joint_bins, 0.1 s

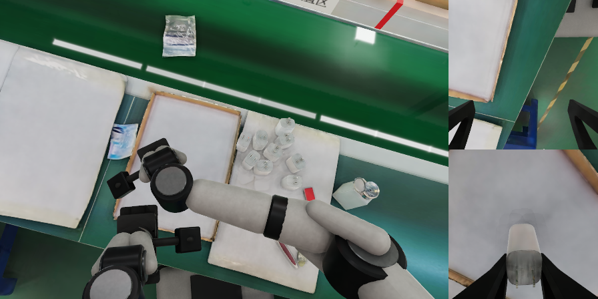R joints -52 -8 -72 -69 -29 44 -76, 452 134 90, 1 -1 -100, 92 39 0, 30. L joints -53 73 -75 -141 -7 57 -57, 302 179 148, 0 0 -100, -100 1 0, 89. Camera 304 88 796, 26 -13 -96, -10 -99 11

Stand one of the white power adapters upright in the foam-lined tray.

131 119 130 142 124 122 128 0 128 128 128 128 128 128 128 252
